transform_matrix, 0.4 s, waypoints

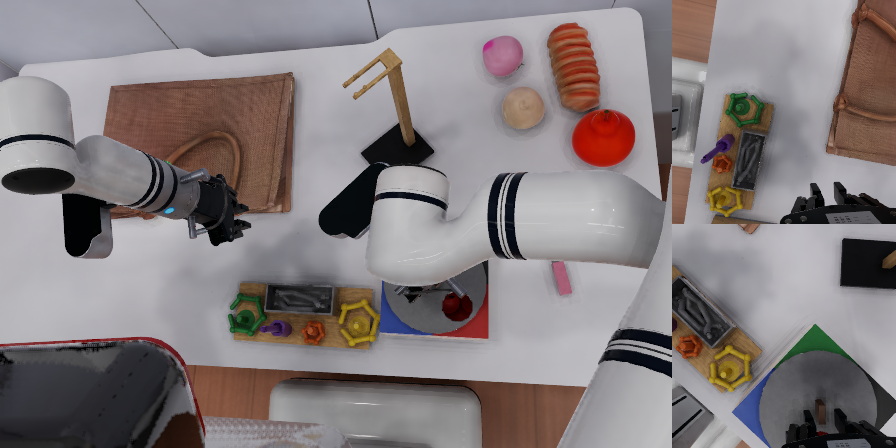R 248 -169 113, 1 0 -100, 70 -72 0, 26. L 318 87 182, 8 -12 -99, 97 23 5, 17. Camera 134 -204 831, 25 23 -94, 5 -97 -22
right matrix: 0.716 0.698 0.008 0.248 0.698 -0.716 0.003 -0.169 0.008 0.003 -1.000 0.113; gripper: 0.026
left matrix: -0.223 0.972 0.075 0.318 0.965 0.231 -0.122 0.087 -0.135 0.045 -0.990 0.182; gripper: 0.017

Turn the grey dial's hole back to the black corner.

right matrix: 0.718 0.696 0.007 0.247 0.696 -0.718 0.003 -0.170 0.007 0.003 -1.000 0.097; gripper: 0.027
left matrix: -0.222 0.972 0.076 0.318 0.965 0.230 -0.121 0.087 -0.135 0.046 -0.990 0.182
